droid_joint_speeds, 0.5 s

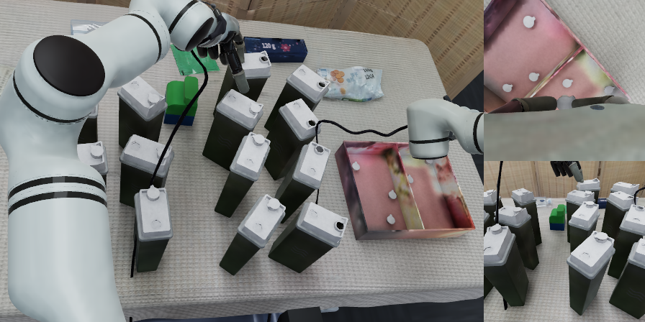R joints 67 -71 5 -78 44 68 -66, 439 -469 139, -1 0 -100, 70 -71 -1, 16, tips -12 99 114, -29 113 142, -31 81 89, -41 86 70, -56 84 59. L joints -88 -84 -38 -46 80 -29 -42, 538 -40 221, -36 -60 -72, 93 -16 -34, 93, tips -11 71 140, -2 152 148, 13 80 96, 28 85 79, 41 88 64. Camera -5 199 853, 47 -28 -83, -14 -96 25

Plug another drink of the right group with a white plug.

[0.47, 0.11, 0.16, -0.18, 0.11, 0.04, -0.33, 1.00, 0.000, 0.000, 0.000, 0.000, 0.000, 0.000, 0.000, 0.000, 0.000, 0.000, 0.000, 0.000, 0.000, 0.000, 0.000, 0.00, 0.00, 0.00, 0.00, 0.00, 0.00, 0.00, 0.00, 0.000, 0.000, 0.000, 0.000, 0.000, 0.000, 0.000, 0.000, 0.000, 0.000, 0.000, 0.000, 0.000, 0.000, 0.000]
